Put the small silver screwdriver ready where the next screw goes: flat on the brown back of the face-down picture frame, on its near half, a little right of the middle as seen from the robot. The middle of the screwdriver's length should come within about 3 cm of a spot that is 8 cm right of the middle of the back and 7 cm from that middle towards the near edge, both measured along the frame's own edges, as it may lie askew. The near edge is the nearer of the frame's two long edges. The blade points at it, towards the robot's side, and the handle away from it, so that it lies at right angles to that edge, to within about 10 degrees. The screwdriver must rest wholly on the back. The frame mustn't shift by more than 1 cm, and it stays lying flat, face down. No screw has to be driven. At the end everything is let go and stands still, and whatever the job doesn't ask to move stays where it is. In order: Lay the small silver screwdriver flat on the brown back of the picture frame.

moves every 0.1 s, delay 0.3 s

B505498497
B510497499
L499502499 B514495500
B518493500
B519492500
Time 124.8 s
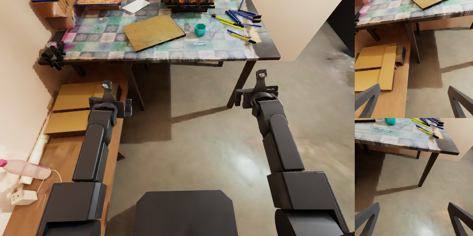C561 R570630353507551586599485500099e578608235 L431635344486556582598518505100e430608228

B520492499
B520492499
B520492500
B520492500
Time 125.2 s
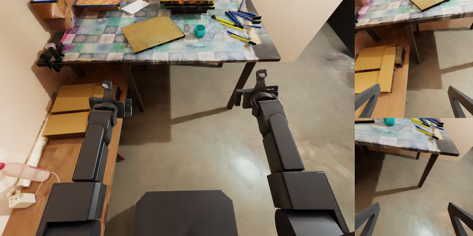C561 R570630353507551586599485500099e578608235 L431635344486556582598518505100e429608227

B520493500
B520493500
B519493500
B519492500
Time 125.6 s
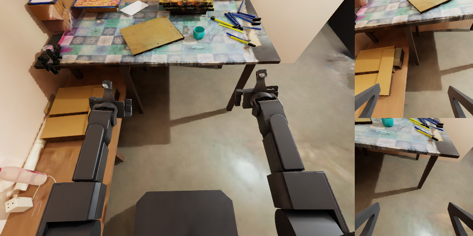C561 R570630353507551586599485500099e578608234 L431635344486556582598518505100e429608227

B519492500
B519492500
B520492500
B520492500
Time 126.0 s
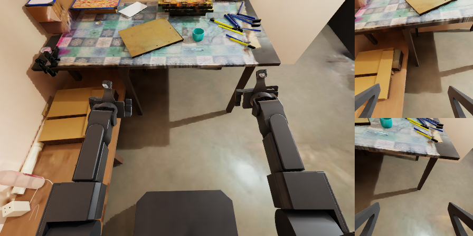C561 R570630353507551586599485500099e578608235 L431635344486556582598518505100e429608227

B520492500
B520492500
B520492500
B520492499
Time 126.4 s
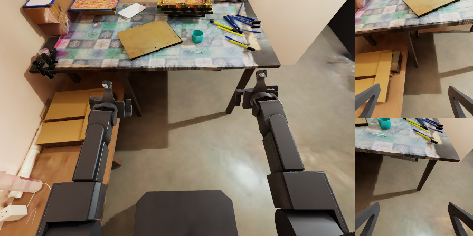C561 R570630353507551586599485500099e578608234 L431635344486556582598518505100e430608227

B520493500
B519493500
B519493500
B519492500
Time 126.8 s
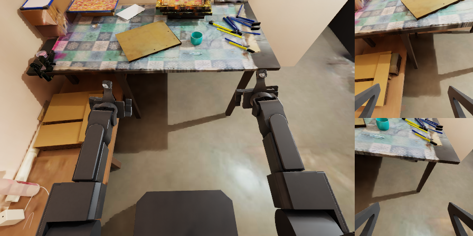C561 R570630353507551586599485500099e578608234 L431635344486556582598518505100e429608227

B519492500
B520492500
B520492500
B520492500
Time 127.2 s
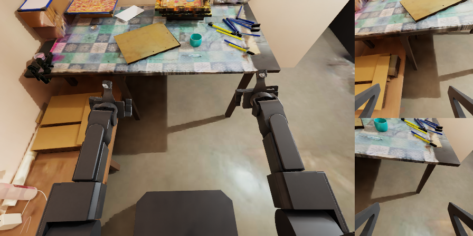C561 R569630353507551586599485500099e578608235 L431635344486556582598518505100e429608227

B520492500
B520492500
B520492500
B520492500
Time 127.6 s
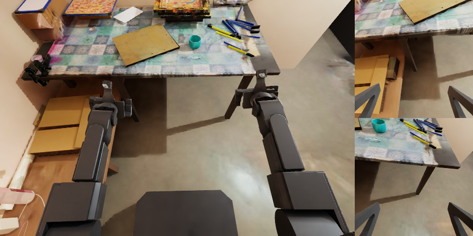C561 R569630353507551586599485500099e578608235 L431635344486556582598518505100e430608227

B519492500
B519493500
B519493500
B520493500
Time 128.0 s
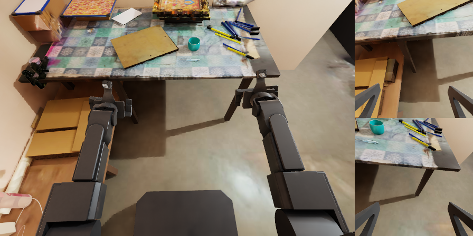C561 R569630353507551586599485500099e578608234 L431635344486556582598518505100e429608227

B520492500
B520492500
B520492500
B520492499
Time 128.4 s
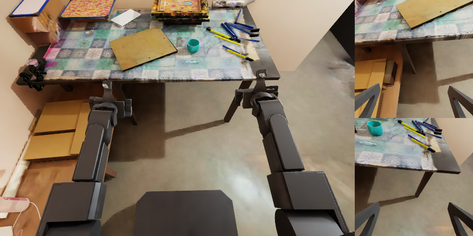C561 R569630353507551586599485500099e578608234 L431635344486556582598518505100e430608227

B520492500
B520492500
B519492500
B519492500
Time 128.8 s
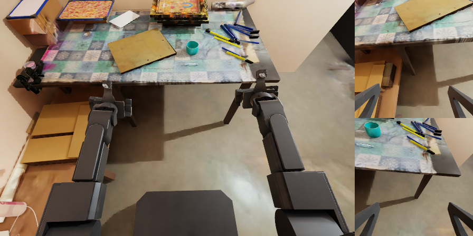C561 R569630353507551586599485500099e578608234 L431635344486556582598518505100e430608227

B519492500
B519493500
B520493500
B520493500
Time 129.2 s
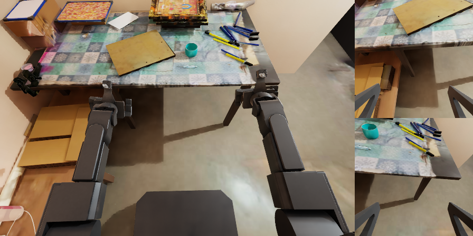C561 R569630353507551586599485500099e578608235 L431635344486556582598518505100e429608227

B520492500
B520492500
B520492500
B520492500
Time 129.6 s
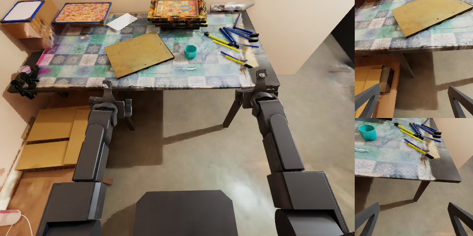C561 R569630353507551586599485500099e578608234 L431635344486556582598518505100e430608227

B520492500
B519492500
B519492500
B519492500
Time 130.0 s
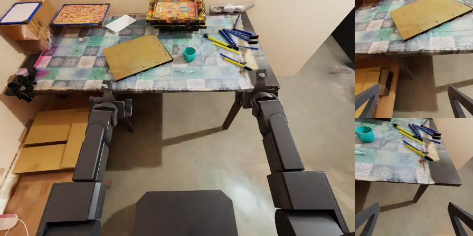C561 R569630353507551586599485500099e578608234 L431635344486556582598518505100e430608227

B519492500
B520492500
B520493500
B520493500
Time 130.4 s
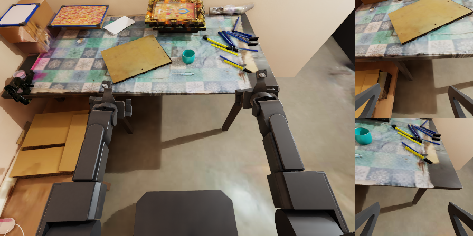C561 R569630353507551586599485500099e578608235 L431635344486556582598518505100e429608227

B520493500
B520492499
B520492500
B520492500
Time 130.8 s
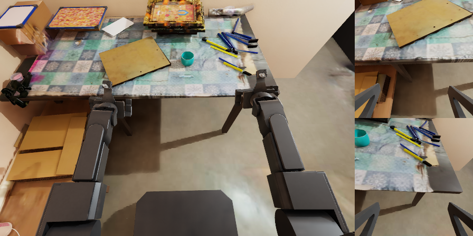C561 R569630353507551586599485500099e578608235 L431635344486556582598518505100e430608227

B520492500
B519492500
B519492500
B519492500
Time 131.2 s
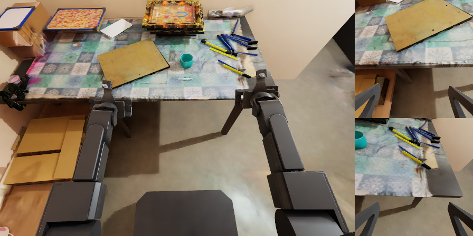C561 R569630353507551586599485500099e578608234 L431635344486556582598518505100e430608227

B519492500
B520492500
B520493500
B520493500
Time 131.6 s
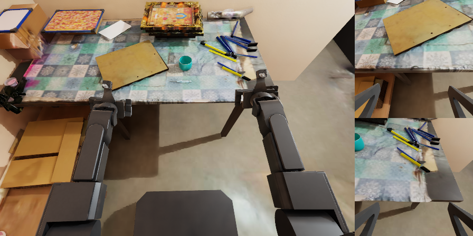C561 R569630353507551586599485500099e578608235 L431635344486556582598518505100e429608227

B520493500
B520492500
B519492500
B519492500
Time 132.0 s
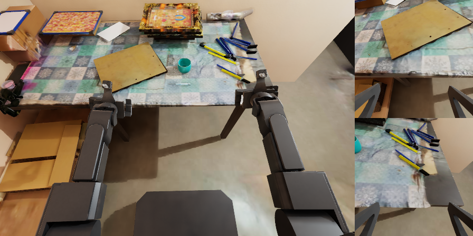C561 R569630353507551586599485500099e578608234 L431635344486556582598518505100e430608227

B519492500
B520492500
B520492500
B520492500
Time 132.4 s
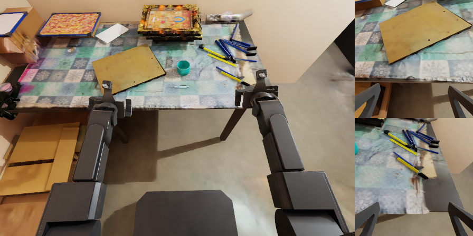C561 R569630353507551586599485500099e578608235 L431635344486556582598518505100e430608227

B520492500
B520492500
B520492500
B520493500
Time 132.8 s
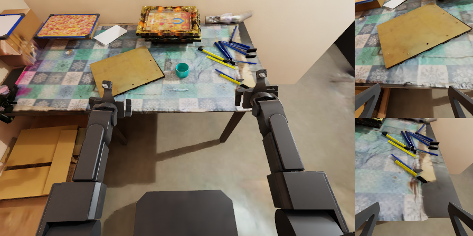C561 R569630353507551586599485500099e578608235 L431635344486556582598518505100e430608227

B519493500
B519493500
B519492500
B519492500
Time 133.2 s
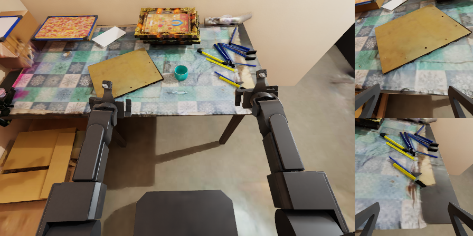C561 R569630353507551586599485500099e578608234 L431635344486556582598518505100e430608227

B520492500
B520492500
B520492500
B520492500
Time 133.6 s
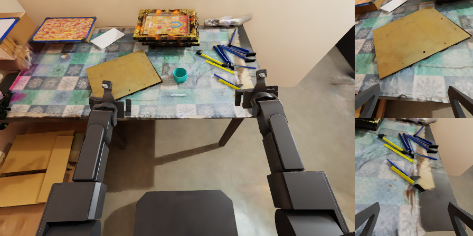C561 R569630353507551586599485500099e578608235 L431635344486556582598518505100e429608227

B520492500
B520492500
B520492500
B519492500
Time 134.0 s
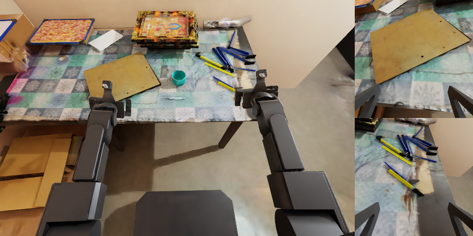C561 R569630353507551586599485500099e578608235 L431635344486556582598518505100e430608227

B519493500
B519493500
B520493500
B520492500
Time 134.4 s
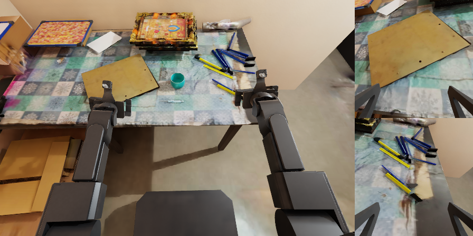C561 R569630353507551586599485500099e578608235 L431635344486556582598518505100e429608227

B520492500
B520492500
B520492500
B520492500
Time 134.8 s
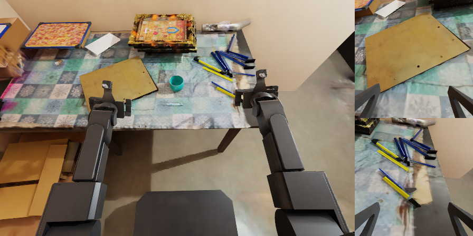C561 R569630353507551586599485500099e578608234 L431635344486556582598518505100e429608227

B520492500
B519492500
B519492500
B519492499
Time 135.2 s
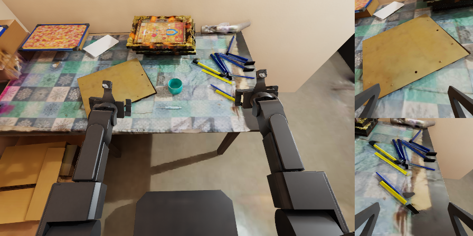C561 R569630353507551586599485500099e578608234 L431635344486556582598518505100e430608227

B520493500
B520493500
B520493500
B520492500
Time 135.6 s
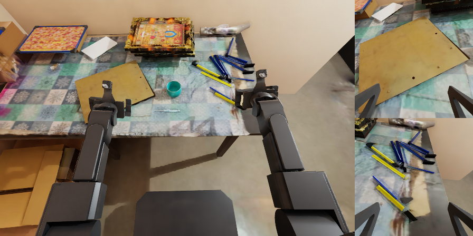C561 R569630353507551586599485500099e578608235 L431635344486556582598518505100e429608227

B520492500
B520492500
B519492500
B519492500
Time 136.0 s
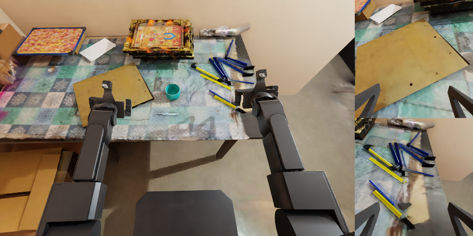C561 R569630353507551586599485500099e578608235 L431635344486556582598518505100e429608227

B519492500
B520492500
B520492499
B520492500
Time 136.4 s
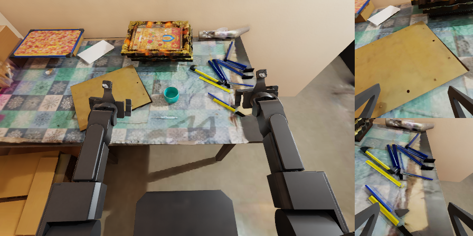C561 R569630353507551586599485500099e578608235 L431635344486556582598518505100e430608227

B520492500
B520493500
B520493500
B519493500
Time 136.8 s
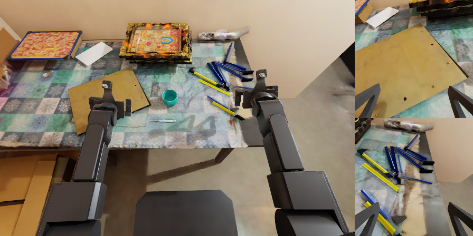C561 R569630353507551586599485500099e578608235 L431635344486556582598518505100e429608227

B519492500
B519492500
B519492500
B520492500
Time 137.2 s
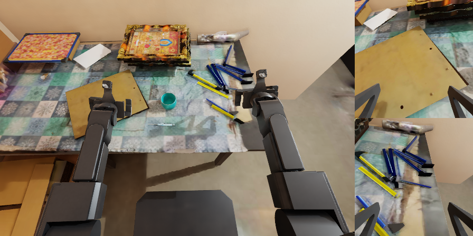C561 R569630353507551586599485500099e578608235 L431635344486556582598518505100e430608227

B520492500
B520492500
B520492500
B520492500
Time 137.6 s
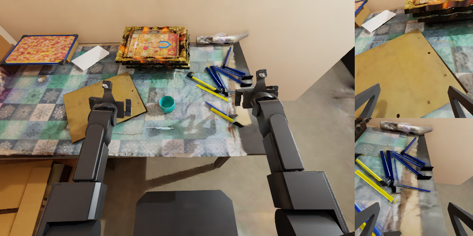C561 R569630353507551586599485500099e578608235 L431635344486556582598518505100e430608227

B520492500
B520492500
B519493499
B519493500
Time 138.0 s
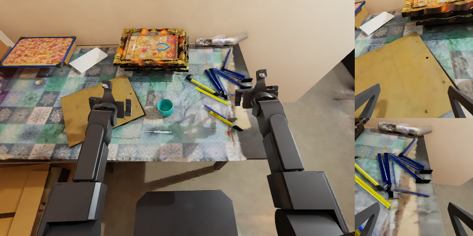C561 R569630353507551586599485500099e578608234 L431635344486556582598518505100e429608227

B519493500
B519492500
B520492500
B520492500
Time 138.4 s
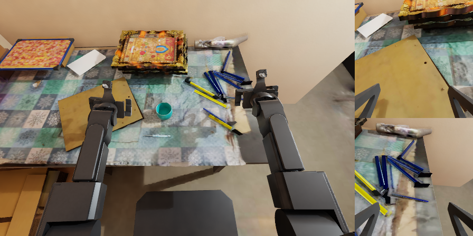C561 R569630353507551586599485500099e578608235 L431635344486556582598518505100e430608227

B520492500
B520492500
B520492500
B520492500
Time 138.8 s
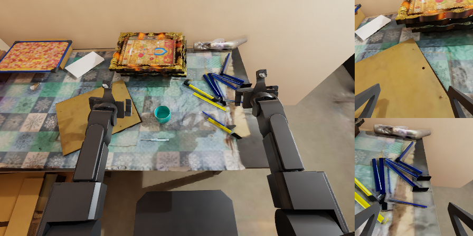C561 R569630353507551586599485500099e578608234 L431635344486556582598518505100e430608227

B520492500
B519492500
B515494500
B510496500
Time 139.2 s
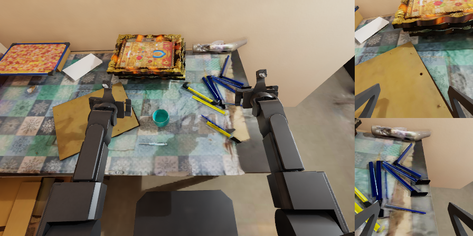C561 R569630353507551586599485500099e578608234 L431635344486556582598518505100e429608227

B506497500
hold
hold
hold
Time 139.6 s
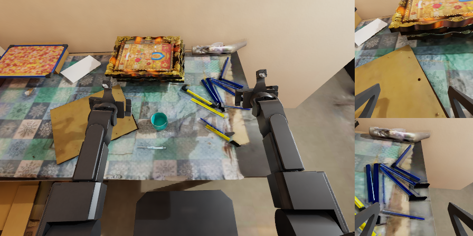C561 R569630353507551586599485500099e578608234 L431635344486556582598518505100e429608227

hold
L506500494498504500495
L513501488495508499495
L518498480493514500489
L523498474491519500492
L525498470488523502488
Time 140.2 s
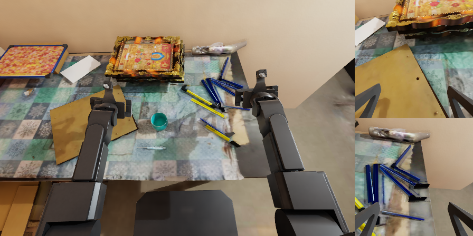C561 R569630353507551586599485500099e578608234 L433636343490560580599517499095e427607226

L526498470487525503492
L526497472488527505489
L525500473488527506493
L525501476488527507490
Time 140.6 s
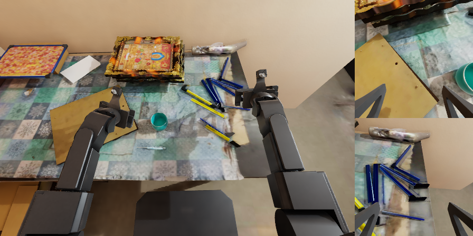C561 R569630353507551586599485500099e578608235 L445638331515574565593513465078e419604224

L523500480489527509493
L522501482490527510489
L521506480490526511493
L520511478490526513490
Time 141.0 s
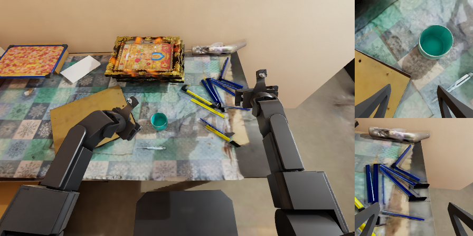C561 R569630353507551586599485500099e578608235 L456641318529588538569508429064e410599229

L518513479491526514493
L517515480492526514495
L517517482493526514500
L518519484495523513500e507492534
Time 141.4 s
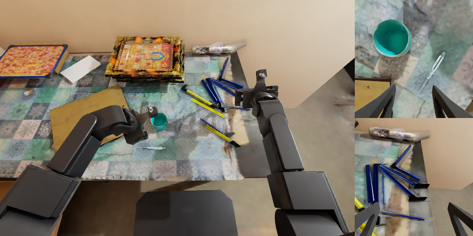C561 R569630353507551586599485500099e578608235 L465644308523596514535506406050e408596240

L521519486496521511500e510493532
L514518489498517509500
L510519494499510507500
L510515495498505502500
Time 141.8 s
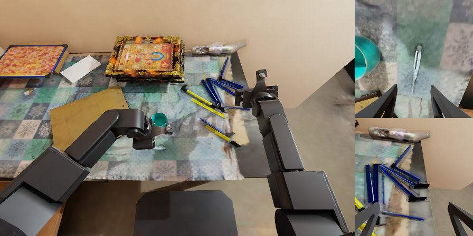C561 R569630353507551586599485500099e578608235 L471650301506600501499501400049e410594251

L509512498e504498510
L505506502e501496509
L500502502
L497501502
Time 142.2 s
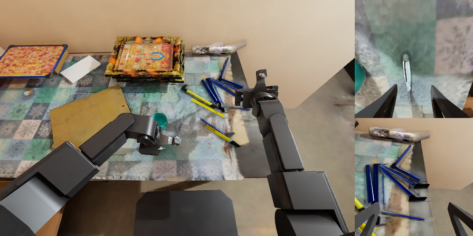C561 R569630353507551586599485500099e578608235 L474656298502600499491499400049e413593255

L498501502
L498501502
L498501502
L498501501
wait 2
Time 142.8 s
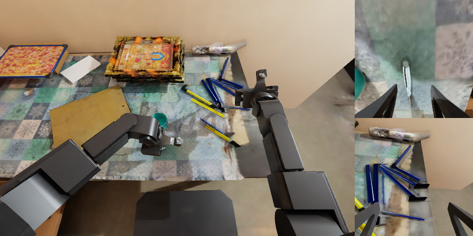C561 R569630353507551586599485500099e578608235 L474657299502600499490499401049e413593257

hold
L498503501500498501500
L497506501500497501500
L497508500500497500500
L498508499500496499500
L498507499499496499500
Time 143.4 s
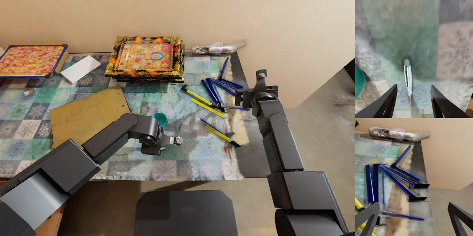C561 R569630353507551586599485500099e578608235 L473658300500600500492500400049e413593257

L497507499499496499500e498499501
L498509498499497500500e498499502
L497510496
L499509498
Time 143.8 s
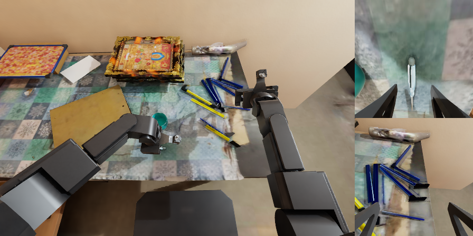C561 R569630353507551586599485500099e578608235 L473660301502600501498501400049e413593257

L501508499
L502508499
L504508499
L504507499
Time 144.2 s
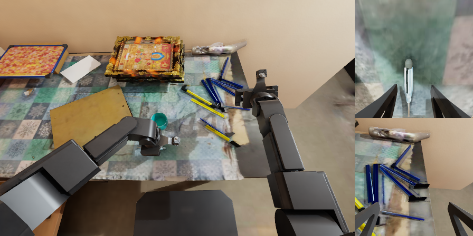C561 R569630353507551586599485500099e578608235 L471663300500600500498500400049e413592257

L505507498
L500500500500500500500
L500500500
L502499499
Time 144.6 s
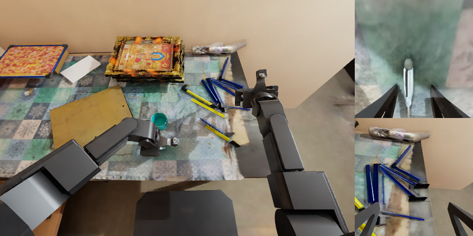C561 R569630353507551586599485500099e578608234 L471665300500600500497500400049e413592257

L502499499
L503500500
L503500500
L503500499500500499460
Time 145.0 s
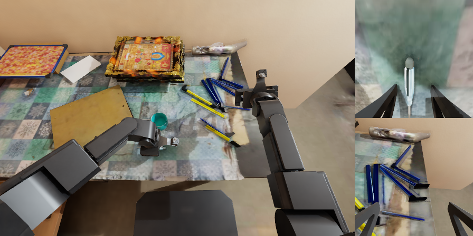C561 R569630353507551586599485500099e578608235 L470665300499600500497500400049e413592257

L503500500500501499460
L503500499500501499467
L502500500500500499488
L501500500500500499489
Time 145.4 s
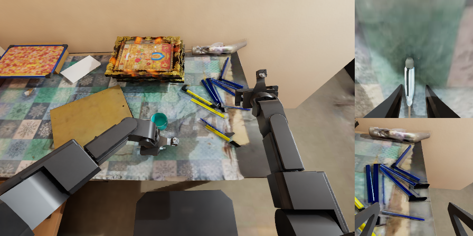C561 R569630353507551586599485500099e578608235 L470665300499600500498500400013e413592257

L501500500500500500489
L501500500500500500489
L498491501
L497481502
